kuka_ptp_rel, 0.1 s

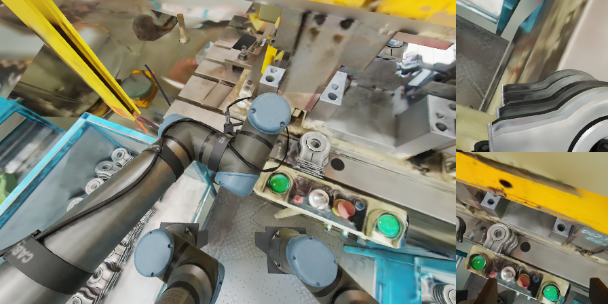R joints -137 -77 -43 -132 110 -45, 154 -448 1013, 47 1 -88, 2 -100 0, 87. L joints -116 -76 -123 -57 97 -121, 342 -59 514, 27 3 -96, 96 9 27, 69. Camera 71 2 1055, 41 3 -91, 4 -100 -2

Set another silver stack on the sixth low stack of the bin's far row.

R: GRIP(87.5)
L: PTP_REL {A1 3.47, A2 1.94, A3 -1.28, A4 -0.50, A5 -0.36, A6 1.37}
L: GRIP(27.9)
